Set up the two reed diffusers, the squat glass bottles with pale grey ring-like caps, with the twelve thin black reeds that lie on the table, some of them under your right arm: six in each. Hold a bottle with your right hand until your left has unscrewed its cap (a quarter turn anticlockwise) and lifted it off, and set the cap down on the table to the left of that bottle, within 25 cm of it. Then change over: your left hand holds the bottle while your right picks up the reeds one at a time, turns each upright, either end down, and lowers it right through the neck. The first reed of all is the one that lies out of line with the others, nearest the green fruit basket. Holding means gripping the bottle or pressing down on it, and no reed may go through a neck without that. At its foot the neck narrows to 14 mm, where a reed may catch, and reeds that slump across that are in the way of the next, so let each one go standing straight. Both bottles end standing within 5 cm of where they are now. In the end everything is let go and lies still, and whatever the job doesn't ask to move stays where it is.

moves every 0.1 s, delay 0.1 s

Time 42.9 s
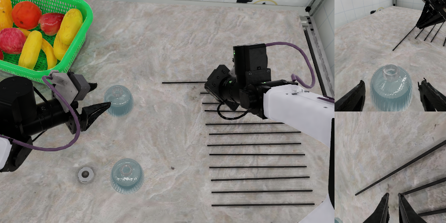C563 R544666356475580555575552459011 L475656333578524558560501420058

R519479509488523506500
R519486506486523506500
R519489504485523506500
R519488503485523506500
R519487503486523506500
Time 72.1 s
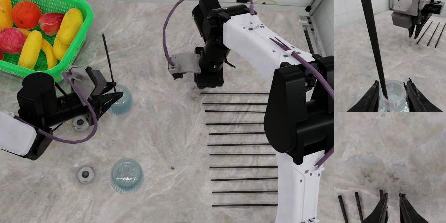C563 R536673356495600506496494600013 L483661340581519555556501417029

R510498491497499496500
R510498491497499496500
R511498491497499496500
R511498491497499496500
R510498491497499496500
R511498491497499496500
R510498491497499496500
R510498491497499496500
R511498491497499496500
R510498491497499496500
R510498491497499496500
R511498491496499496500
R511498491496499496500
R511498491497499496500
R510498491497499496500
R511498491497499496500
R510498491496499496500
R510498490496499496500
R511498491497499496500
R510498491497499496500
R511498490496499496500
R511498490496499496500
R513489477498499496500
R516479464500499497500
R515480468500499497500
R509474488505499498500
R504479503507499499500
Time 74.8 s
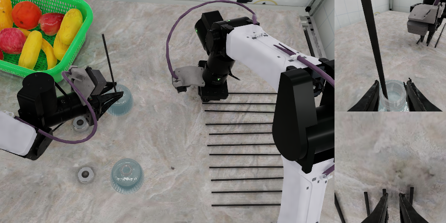C563 R539674347497600502496498600013 L483661340581519555556501417029

R505490501504500498500
R506493498502500497500
R506494497501500497500
R507494496501499497500
R507494494500500497500
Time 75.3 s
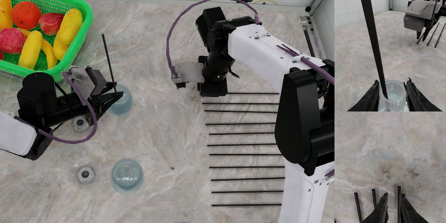C563 R538674350495600507496493600013 L483661340581519555556501417029

R508493493499500497500
R507492493499499497500
R507492493499499497500
R507492493499499497500
R507492493499500497500
R507492493499500497500
R507492492499500497500
R507492492499499497500
R507492492499499497500
R507492492499499497500
R507492492499500497500
R507492492498500497500
R512497482496500496509
R516502472493499495509
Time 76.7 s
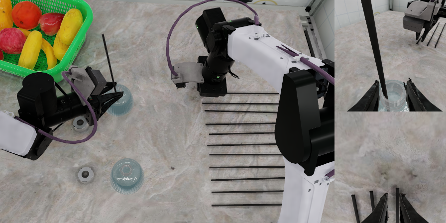C563 R538675350495600508496492600016 L483661340581519555556501417029

R516506472492499495505
R514502480493499495500
R513502484494499495500
R513506483493499495500
R513507482492499495500
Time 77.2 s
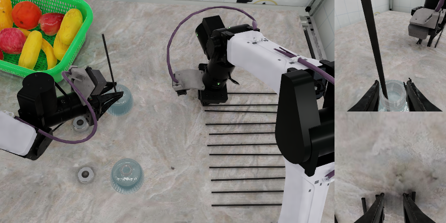C563 R539678347496600504496496600021 L483661340581519555556501417029

R513509482491499495500
R513509482492499495495
R513509482492499495495
R513509482492499495493
R513509483492499495493
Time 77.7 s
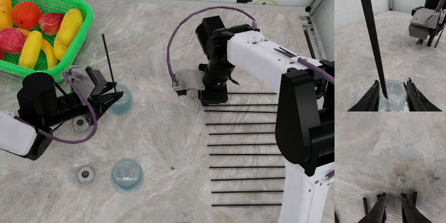C563 R539678346496600503496497600015 L483661340581519555556501417029

R513509484492499495494
R513509485493499495495
R513508486493499495495
R512508487494499495495
R512508488495499495500
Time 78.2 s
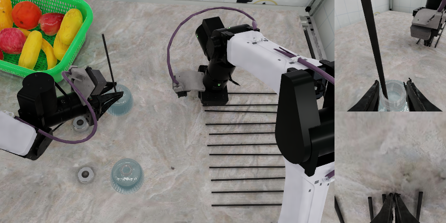C563 R539678345496600501496499600001 L483661340581519555556501417029

R512508489495499495500
R512508489495499495500
R512508489495499495500
R507486495497499496500
R503463500499499496500
R492444501500499501500
R483431497501500506500
R473431486499500512500
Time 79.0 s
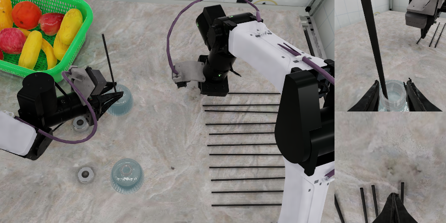C563 R538670350495600506496494600000 L483661340581519555556501417029

R463429478499500518500
R456422477501501522500
R468435479501501517500
R468434480501501519500
R467432479501501521500
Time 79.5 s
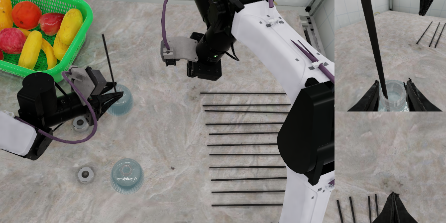C563 R524650349474596510499490599000 L483661340581519555556501417029

R461424479503502525500
R470434479503501520500
R471431479504501521500
R470429481505501523500
R468425480506501527500
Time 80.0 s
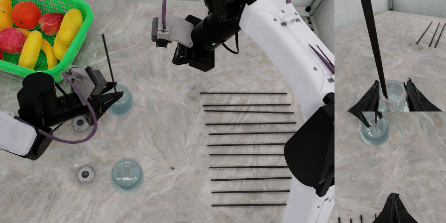C563 R514636347456589512504489599000 L483661340581519555556501417029

R474435482506500521500
R474431483508500523500
R474433482508501525500
R472430481508501528500
R473429478509501530500
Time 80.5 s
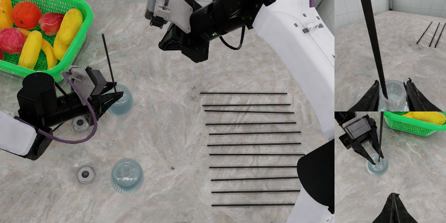C563 R504617343434573519512486598000 L483661340581519555556501417029

R474428479510500531500
R477432479510500531500
R478433480511500532500
R480437479512500531500
R481437479513500531500
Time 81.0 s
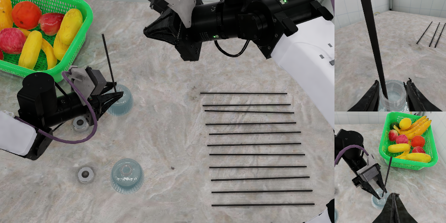C563 R497602338416547526521486597000 L483661340581519555556501417029

R483438479513500531500
R486439479514501530500
R488442479514501529500
R490443479515501529500
R494448480515502528500
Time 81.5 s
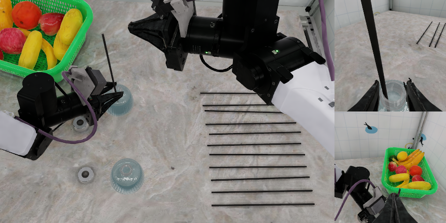C563 R490594333406518530528488595000 L483661340581519555556501417029

R498454482515503528500
R500464489513503522500
R501470494512503516500
R501474498511504512500
R500483500509504508500
